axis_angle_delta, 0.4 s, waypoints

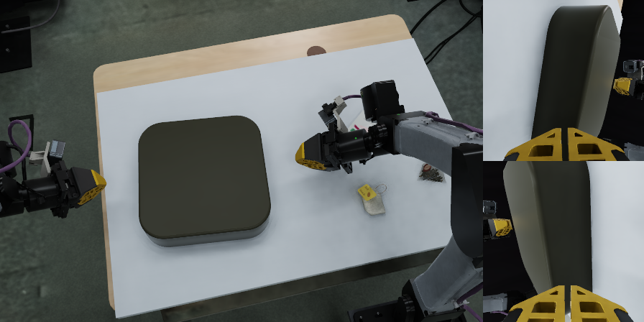R 335 -186 77, 20 84 -50, -15 -48 -87, 0. L 362 213 79, 22 -84 -50, 13 -48 87, 0. Camera -3 8 852, 41 -9 -91, -21 -98 0

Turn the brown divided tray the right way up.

right position: 0.3 3.0 -2.2; rotation: 0.87 0.42 0.26 12.0
left position: 0.7 -2.7 -2.2; rotation: -0.93 0.33 -0.17 11.5
